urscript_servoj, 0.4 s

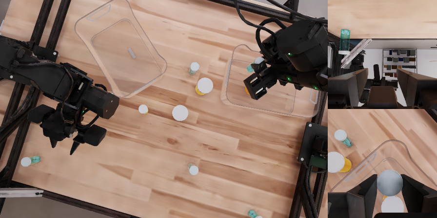R joints -22 79 64 -49 7 14, 142 -164 173, 28 35 -89, 79 -61 1, 25. L joints -11 87 36 -28 64 77, -196 262 100, -89 10 -44, -10 -99 -2, 47. Camera -69 23 726, 7 2 -100, 27 -96 1
servoj([-0.3841, 1.3803, 1.1223, -0.8595, 0.1299, 0.2484]) # right
rq_move(174) # right
servoj([-0.1969, 1.5244, 0.6200, -0.4953, 1.1129, 1.3499]) # left
rq_move(106) # left

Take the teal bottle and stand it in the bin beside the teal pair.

servoj([-0.4672, 1.3665, 1.0069, -0.7529, 0.1090, 0.2050]) # right
rq_move(255) # right
servoj([-0.4889, 1.8280, 0.8519, -0.9151, 1.1082, 1.9256]) # left
rq_move(103) # left
